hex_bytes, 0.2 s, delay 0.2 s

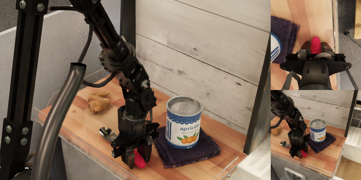R 1 536 593, 1 100 1, -81 1 -59, 22. Camera 549, 0 55 83, 100 0 0

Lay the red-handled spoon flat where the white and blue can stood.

7FE7F88008197DE7F74A3
